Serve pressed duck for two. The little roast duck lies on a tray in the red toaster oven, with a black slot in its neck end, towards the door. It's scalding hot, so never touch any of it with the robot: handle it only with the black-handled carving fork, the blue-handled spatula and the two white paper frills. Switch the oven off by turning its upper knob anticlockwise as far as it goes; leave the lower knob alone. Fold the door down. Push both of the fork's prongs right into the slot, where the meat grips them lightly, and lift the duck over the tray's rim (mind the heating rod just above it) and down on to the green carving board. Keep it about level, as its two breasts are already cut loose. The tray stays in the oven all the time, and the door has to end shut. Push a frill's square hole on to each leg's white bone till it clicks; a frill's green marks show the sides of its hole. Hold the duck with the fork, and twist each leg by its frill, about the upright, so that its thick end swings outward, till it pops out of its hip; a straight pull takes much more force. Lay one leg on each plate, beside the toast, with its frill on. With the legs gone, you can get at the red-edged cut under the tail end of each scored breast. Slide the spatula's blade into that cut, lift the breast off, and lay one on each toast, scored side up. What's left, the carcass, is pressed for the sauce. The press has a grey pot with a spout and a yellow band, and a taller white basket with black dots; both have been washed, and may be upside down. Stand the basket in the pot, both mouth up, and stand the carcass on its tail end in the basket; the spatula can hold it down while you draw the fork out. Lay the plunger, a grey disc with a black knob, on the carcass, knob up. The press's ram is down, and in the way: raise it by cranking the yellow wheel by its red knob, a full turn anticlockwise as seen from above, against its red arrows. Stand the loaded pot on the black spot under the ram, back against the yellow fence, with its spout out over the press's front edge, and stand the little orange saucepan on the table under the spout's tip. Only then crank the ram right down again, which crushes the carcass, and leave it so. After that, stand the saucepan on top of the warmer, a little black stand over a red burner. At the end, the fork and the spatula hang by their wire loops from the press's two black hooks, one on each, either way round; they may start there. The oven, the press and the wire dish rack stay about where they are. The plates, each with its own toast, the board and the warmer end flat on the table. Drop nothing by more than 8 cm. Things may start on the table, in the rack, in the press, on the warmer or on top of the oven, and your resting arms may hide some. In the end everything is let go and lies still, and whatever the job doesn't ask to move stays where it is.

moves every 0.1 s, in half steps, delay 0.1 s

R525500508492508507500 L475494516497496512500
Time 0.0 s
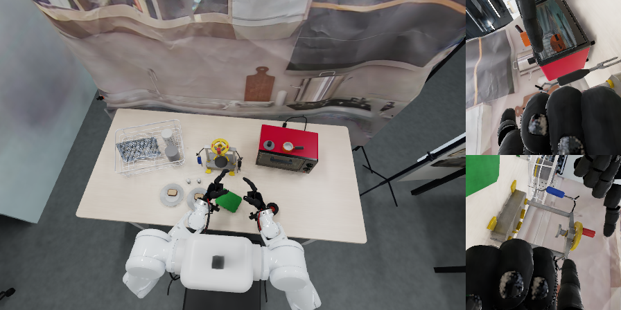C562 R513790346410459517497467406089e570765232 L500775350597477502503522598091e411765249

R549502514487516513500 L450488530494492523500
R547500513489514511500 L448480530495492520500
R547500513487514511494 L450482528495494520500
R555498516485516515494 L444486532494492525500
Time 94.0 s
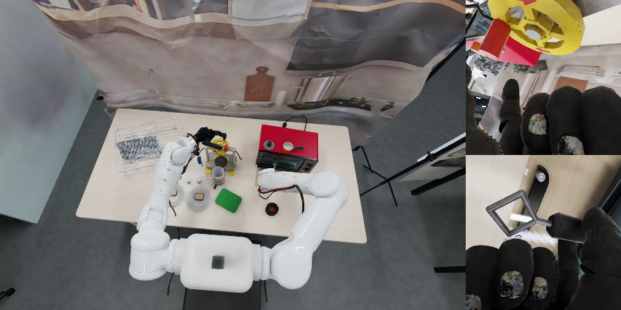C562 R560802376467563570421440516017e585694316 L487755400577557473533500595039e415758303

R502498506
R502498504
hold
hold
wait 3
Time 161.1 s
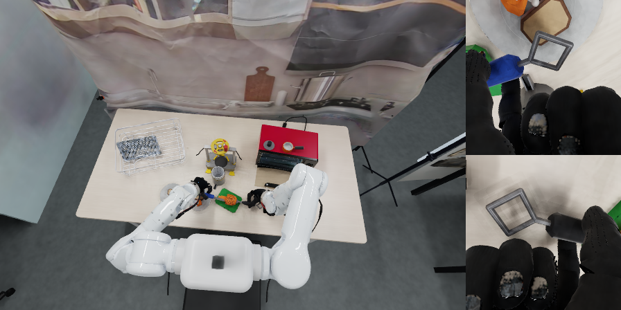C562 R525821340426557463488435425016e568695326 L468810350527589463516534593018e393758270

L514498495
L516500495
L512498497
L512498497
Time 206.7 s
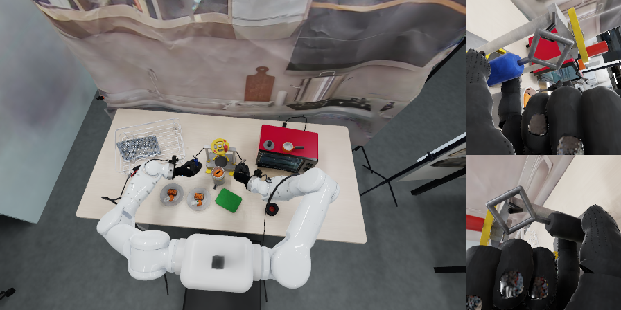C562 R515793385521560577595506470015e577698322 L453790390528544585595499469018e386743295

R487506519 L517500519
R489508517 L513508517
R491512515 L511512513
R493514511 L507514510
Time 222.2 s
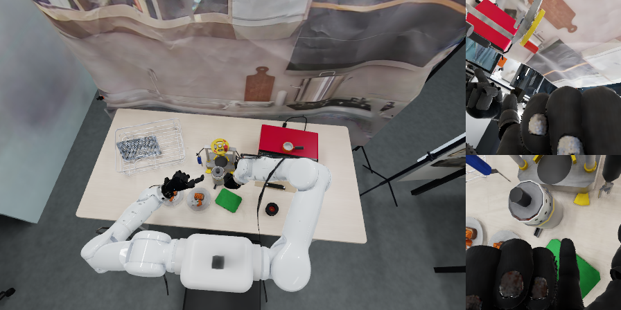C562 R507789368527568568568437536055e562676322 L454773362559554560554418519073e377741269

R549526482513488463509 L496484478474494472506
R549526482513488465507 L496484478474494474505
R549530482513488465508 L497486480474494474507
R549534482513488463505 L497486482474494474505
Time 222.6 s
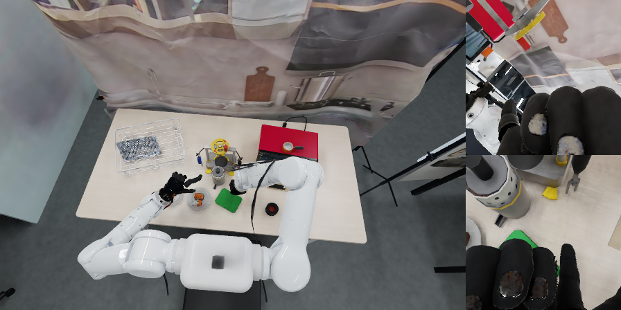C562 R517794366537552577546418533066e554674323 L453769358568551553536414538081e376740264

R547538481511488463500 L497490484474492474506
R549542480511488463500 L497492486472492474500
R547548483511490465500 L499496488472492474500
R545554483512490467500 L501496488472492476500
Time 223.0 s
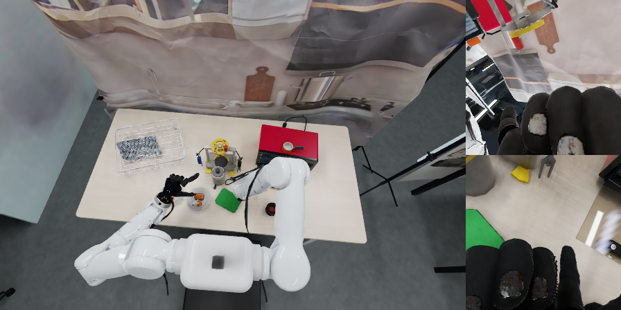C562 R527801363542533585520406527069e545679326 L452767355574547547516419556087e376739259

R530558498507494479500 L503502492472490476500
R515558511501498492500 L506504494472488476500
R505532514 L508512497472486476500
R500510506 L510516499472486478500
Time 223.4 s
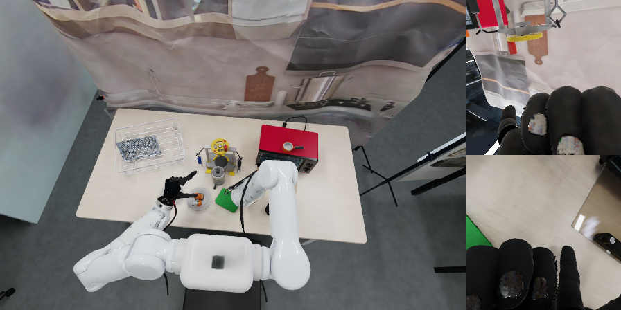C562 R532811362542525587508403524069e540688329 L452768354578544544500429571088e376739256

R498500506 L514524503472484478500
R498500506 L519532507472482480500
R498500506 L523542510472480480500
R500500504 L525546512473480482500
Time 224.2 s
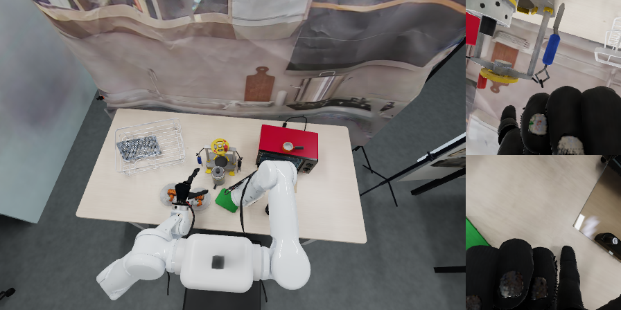C562 R532812362542525587507403524069e539690329 L460784359576541550461468586088e392754248

R500500504 L524554520479482489500
L527548514481486491500
L525544516483486493500
L523548518483484493500
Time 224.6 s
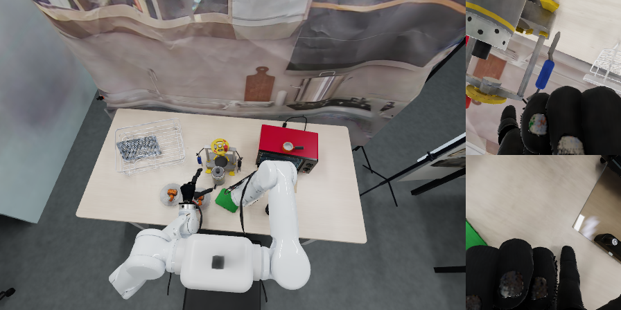C562 R532812362542525587508403524069e539690329 L464793362573543552451481585088e401760249

L525546516483486491500
L517532511490490495500
L515526509492492497500
L513526507492494497500
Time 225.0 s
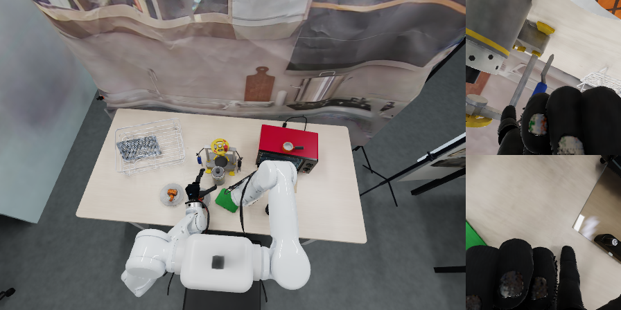C562 R532812363542525587507403524069e539690329 L468801365570545555443491581088e410765250

L513522507492494497500
L508518505494494496500
L510516505496496496500
L508516505496496498500
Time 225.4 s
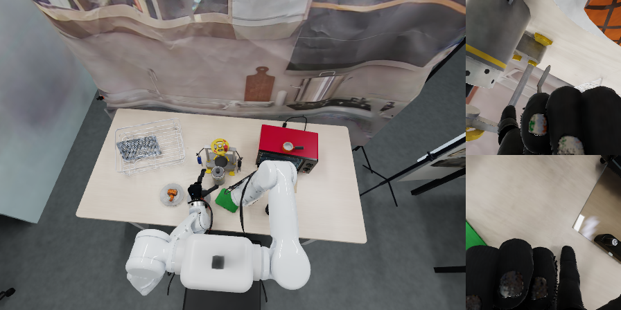C562 R532812363542525587507403524069e539690329 L470805367569546555439496579088e414767251

L506512506496496498500
L508512503496496498500
L508512503
L506508502
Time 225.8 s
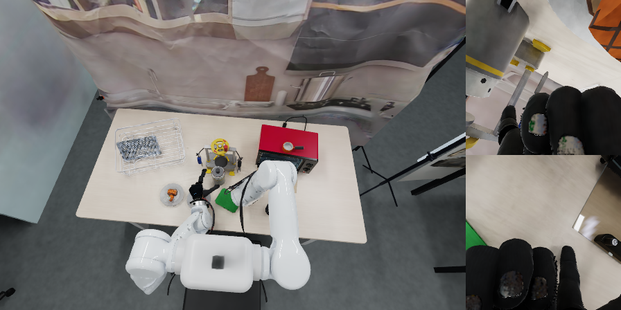C562 R532812363542525587507403524069e539690329 L471807368568547556437499578088e417768252

hold
hold
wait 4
R505498516 L514510521498498498500
R508496533 L527522542498496498500
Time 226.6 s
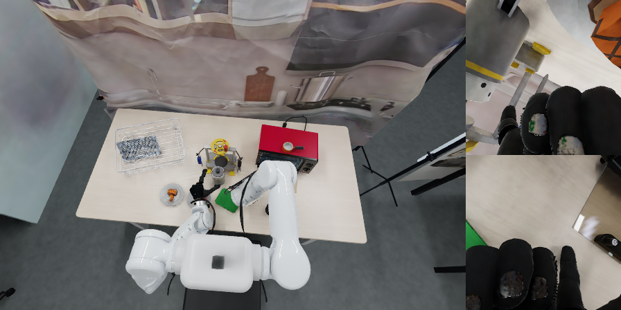C562 R532813363542525587508403524069e539690329 L472808368568547556437499577088e418768253

R513494543 L533524546
R513494545 L529522538500496500500
R510480531 L524518528
R506466522 L522516520
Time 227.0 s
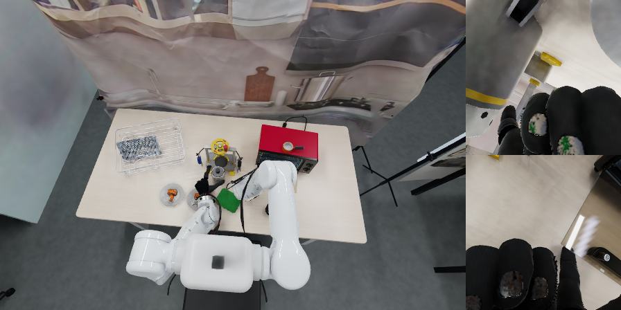C562 R534812370542526587508403525069e539689329 L478813376567546558435501576088e426771260

R503448516504496500500 L511510509500500502460
R501438510502494500500 L502504504500500502460
R501430510500490498500 L500488500500500500460
R501428512500488498500 L500474496498500500460
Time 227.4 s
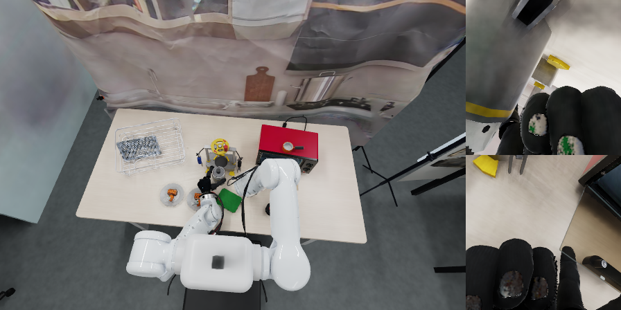C562 R535802372539525588506403524070e540681326 L480813379567546558434500575073e429771263

R501430520502490498500 L500460498500502500460
R504432526500490498500 L500452500502502500460
R506436534500488498500 L498446500502500500460
R509438539502490498500 L500442500500500500460
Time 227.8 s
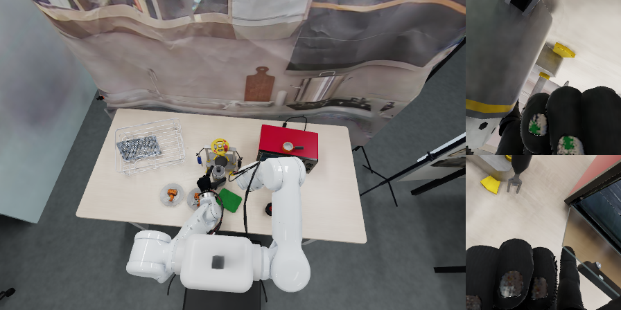C562 R534789377532525591503403525070e540670322 L480806378567547558435501576069e427771261

R511446547502490498500 L500462500502500500460
R510448557502490498500 L500482502
R512456561502490498500
R512462561502490498500
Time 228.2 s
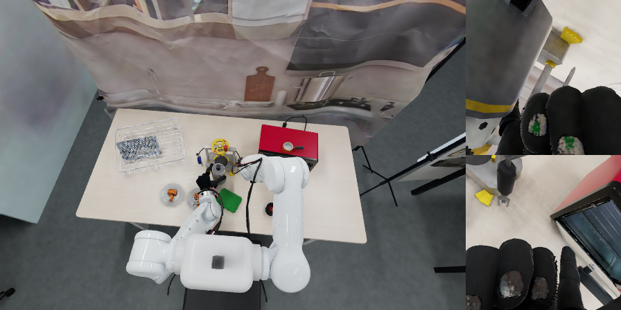C562 R536781384526526593500404526070e540664319 L480801378567546558435501576069e425771261

R511474547502494498500
R509482537502496500500
R506490530
R506492528502496500500
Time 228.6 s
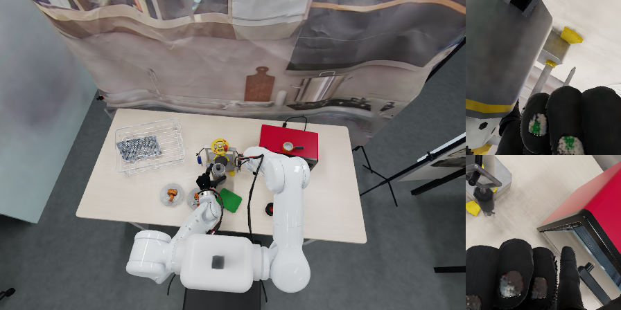C562 R538775395520525595497403526070e541664318 L480800378567546558435501576069e425771261

R500496504
R499500484
R496502476
R497500482 Le509500491
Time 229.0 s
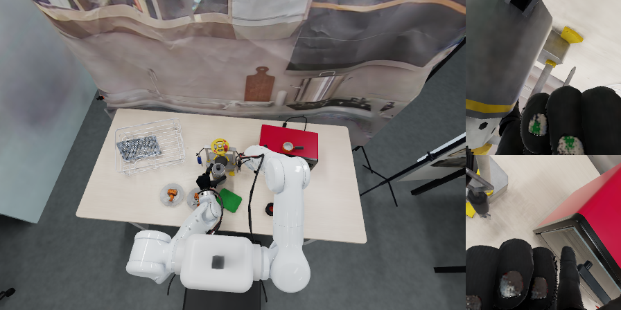C562 R538774395518524595496403525070e541664318 L480800378567546558435500576069e425771261

R497500486 Le511500491
R497500484
R495502482
R495500482
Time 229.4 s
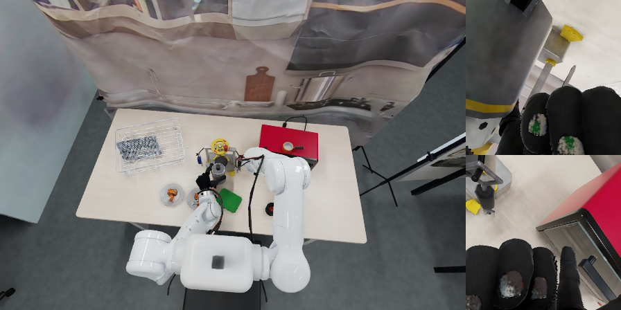C562 R538774393518524595496403525070e541662318 L480800378567546558435500576069e426771260

R495500482
R497500486
R497502492
R498502496
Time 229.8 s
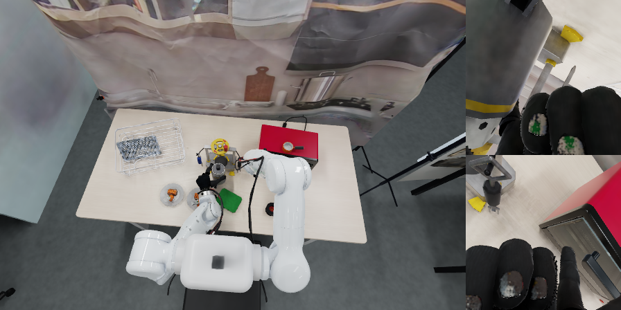C562 R537774391518524595496403525070e541661317 L480800378567546558435500576069e426771260

hold
hold
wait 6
L494498504504496504490
L489494509510492505490
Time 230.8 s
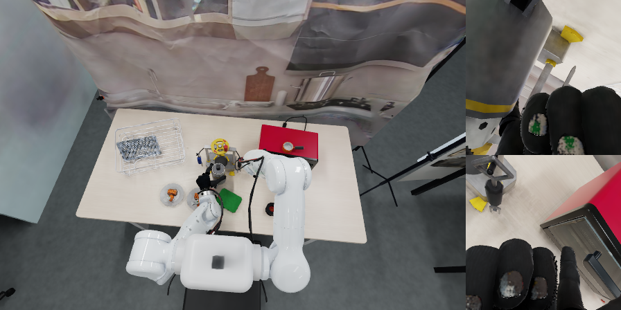C562 R537774390518524595496403525070e541661317 L480800378567546559434499575069e427771260

L485496519513490507490
L486500527511490507490
L494502532506494504490
L502504530
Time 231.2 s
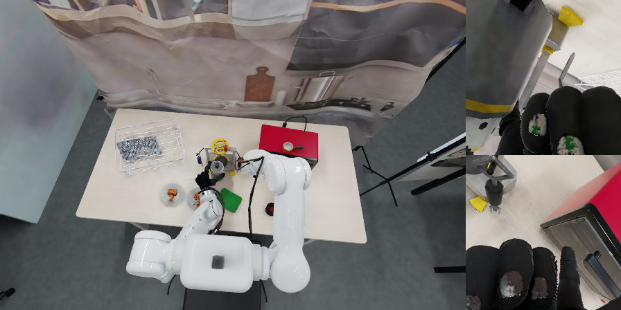C562 R537774390518524595496403525070e541661317 L477799382561544566430491571069e430771262

L504502524
L501502514
L501504512
L503504514
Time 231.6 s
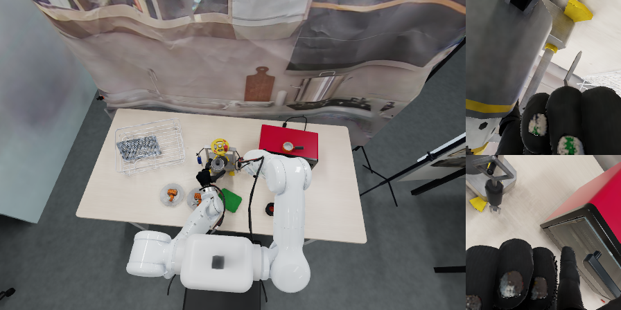C562 R537774390518524595496403525070e541661317 L478799386561544566430490570069e432772265

L503504516
L503504516
L501504514
L501502510
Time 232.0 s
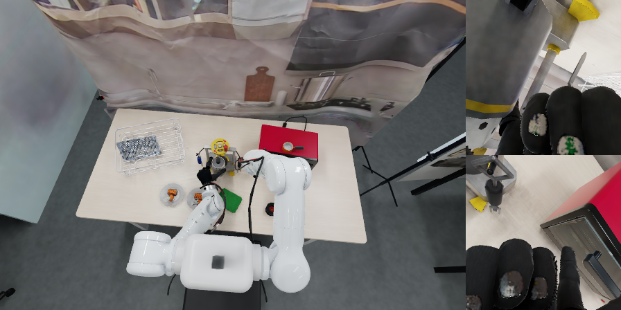C562 R537774390518524595496403525070e541661317 L479800389561544566430490570069e433772268

L500502504
hold
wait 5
R506494502499514510500 L503500512
R514488503497528520500 L508500524502502500490
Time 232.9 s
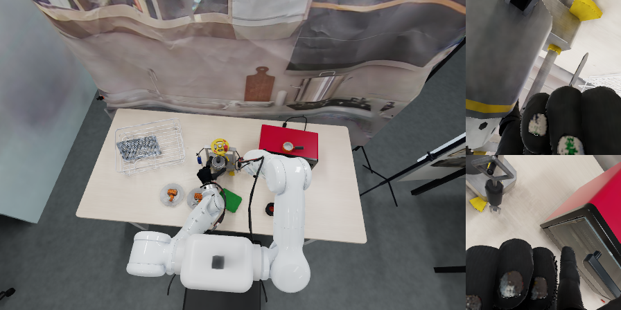C562 R537775390520525595498403525070e542661317 L479800390561544566430491570069e434772269

R517482509498532524500 L508500529
R515480511500530524500 L506502530
R515482511500530524495 L506500530
R517482509500532524495 L506500530
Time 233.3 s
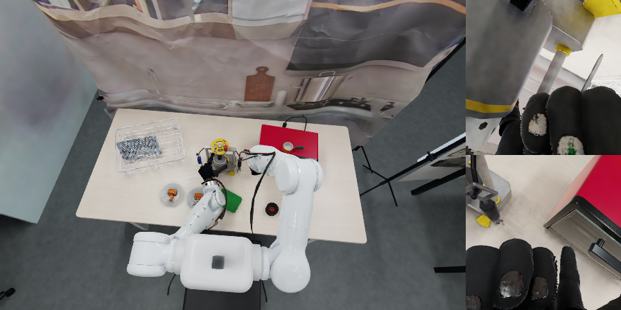C562 R540772390536531588520405526069e550661316 L481800396561543566430490571069e436771274

R519482511500532524500 L504500528
R519482511500530524500 L504502528
R521482511500530524496 L504502522
R521484511500532524500 L501502518
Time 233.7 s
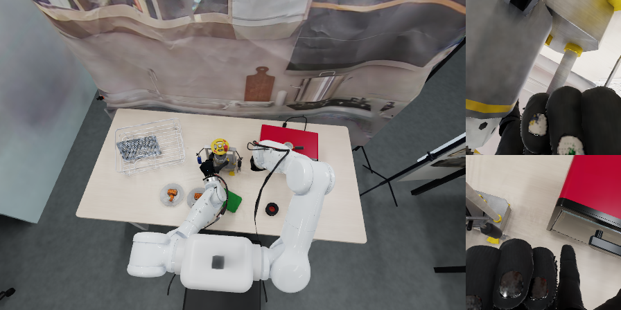C562 R544770391548540578542411520065e558661315 L482800401561543566430490571069e438771279

R523484510498532524500 L499502514
R523484510498532524500 L499502512
R525484510500532522495 L498502506
R525486510500530522495 L498504502
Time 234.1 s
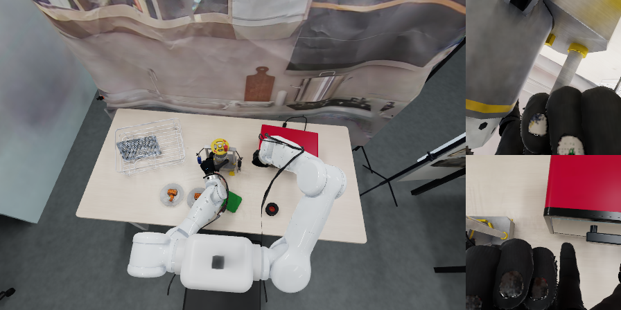C562 R548767391557551564560421509061e567662313 L482801404561543566430490571069e440770281

R529486510500530524500 L500504500502500500523
R531488510498532524500 L500502500500500500523
R531488510498532524500 L496502500500500500519
R531488512500532524500 L492500499
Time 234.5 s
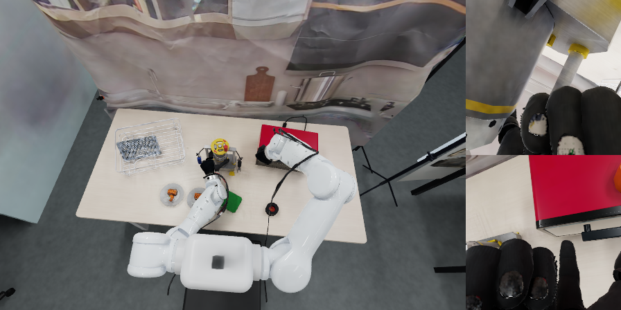C562 R553765392560562550574433495057e574664310 L482801404561543566430490571086e440770281

R535488510500532524494 L489502481
R535490511498532524494 L487502465
R537490511498532522495 L489504457
R537490511500532522500e541524483 L491500455
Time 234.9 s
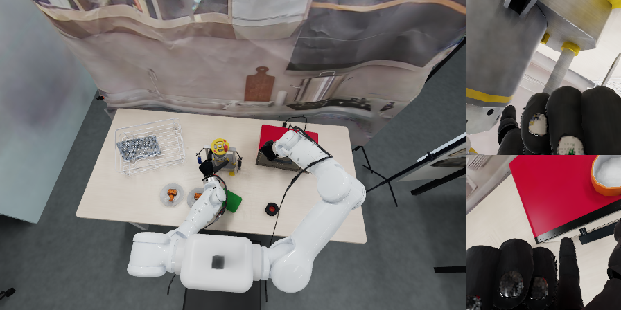C562 R558763394559572537581445480051e581666308 L481801401561542567430490571088e438771278

R537490511500532524500e543526483 L484498449
R535492511500532526500 L480494443
R537492511500532524500 L476488440
R539492509498532522500 L473484438
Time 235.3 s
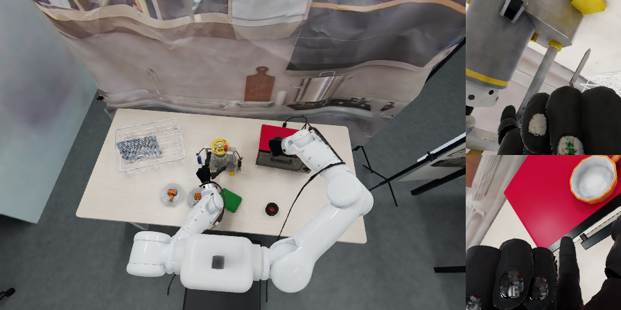C562 R566761395550584521582461459048e589671304 L477799390561542567430489571088e433772268

R539492511498532524494 L483490461
R537494511500532524494 L495500484
R539496511500532522495 L500502496
R537496509498532524500 L500504496
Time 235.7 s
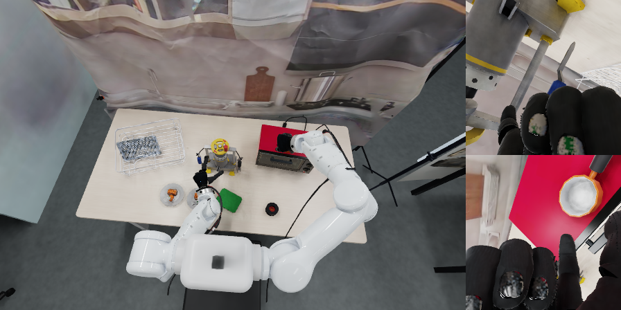C562 R572760396538592509577474441041e594675301 L475797384561542567430490571088e429771262

R535496511498532524500 L500504496
R535498511498532522500 L500504498
R533500510500532522500
R533500510500532524500e523528484
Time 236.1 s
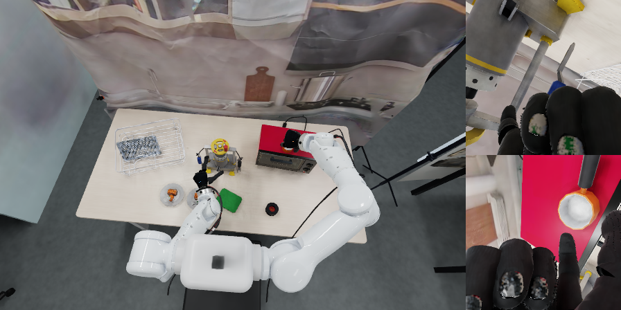C562 R578759398522598501565486425039e598679299 L475797384561542567430490571088e429771262

R533500510498530524500
R531500510498530524500
R531500510500532524500
R531502510500532524500
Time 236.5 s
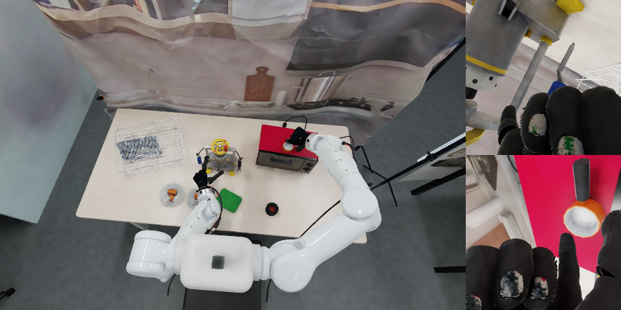C562 R583759400503600496549495413039e602683296 L475797384561542567430489571088e428771262

R531504510498532524500
R529504510498532524500
R529504510500532522500
R529504508500532522500
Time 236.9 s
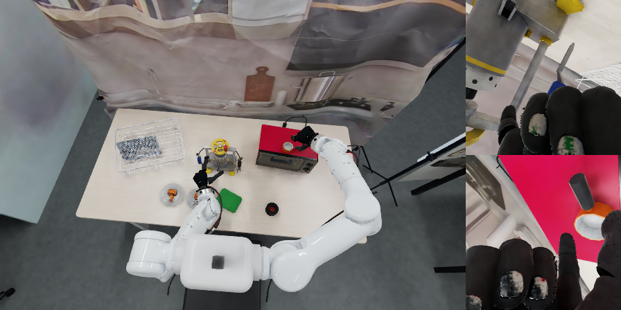C562 R588759401484599496528501404039e604687294 L475797384561542567430489571088e428771262

R527504508498530524500
R523506508498530524500
R519504507499518512500
R516504503499516512500e507516491
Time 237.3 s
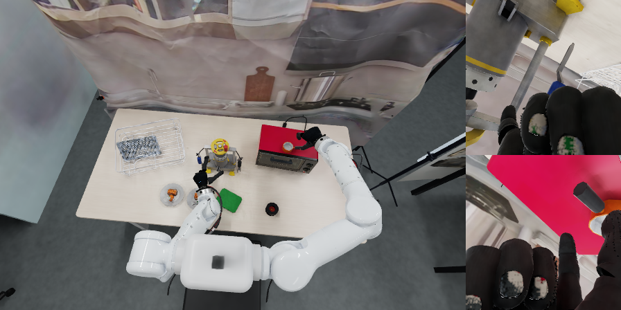C562 R592760403467594500507503400039e606690292 L475797384561542567430489571088e428771262

R517502507499520516500e509518489
R518504505499520514500
R517502507499520514500
R519502507499522516500
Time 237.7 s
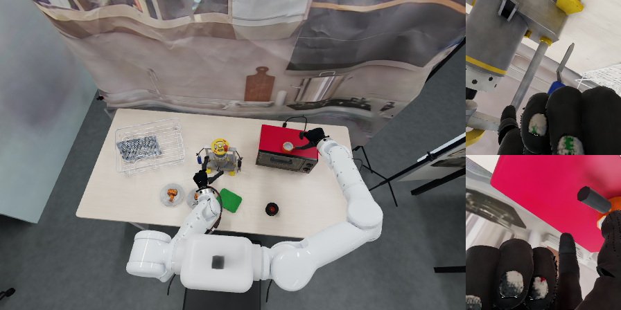C562 R594760404458590504494502400039e607692290 L475797384561542567430489571088e428771262

R516506505499522516500
R510506501499512508500
R502504498
hold
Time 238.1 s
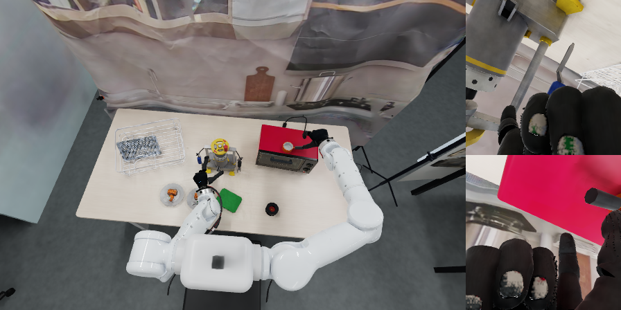C562 R597761405451587509483500402039e608694290 L475797384561542567430489571088e428771262

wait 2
R494512498492500507500 L501476480498510502500
R488522495483500511500 L503454460496520502500
R492526497481502511500 L504438452498522502500
R498514500490502507500 L506458469500514500500
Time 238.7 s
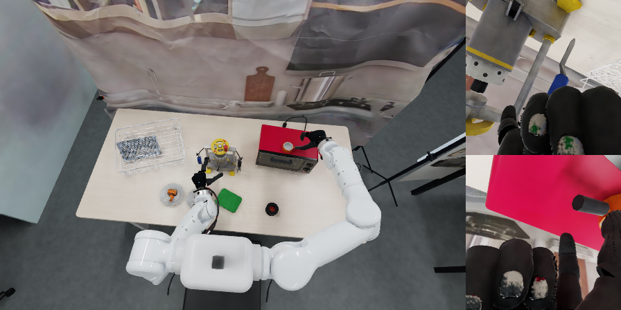C562 R594764403446584502484491402039e607694292 L475793379566545560437490577088e420770260

R494522498487502509500 L507454485500520500490
R484532495479502514500 L511442489496532502490
R484536497484502507500 L512428497498538504487
R488532499 L514426505500540504492
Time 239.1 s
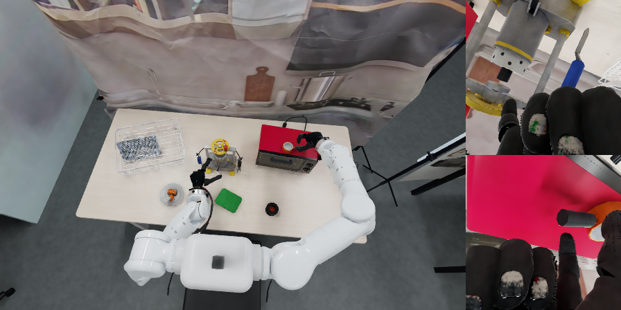C562 R590769403439579493484479404039e605695296 L476784374575549545453492588076e407765260

R494518500500502500462 L511430513498538504489
R496506500500500500462 L509432519498538504491
R498486500500500500492 L510434525500538504487
R498472500500500500492 L508438531500536504492
